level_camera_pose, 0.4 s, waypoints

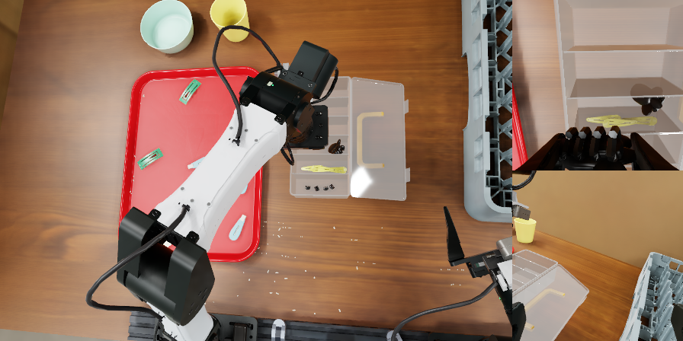R 201 663 77, -29 2 96, 93 -22 29, 94. L -58 759 218, 4 99 11, 100 -4 -4, 42. Camera 869, -18 96 20, 98 18 0
R550666269471502596593478529094 L486690304504599511600496496042

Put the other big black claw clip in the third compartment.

L489691304505599510600495497039
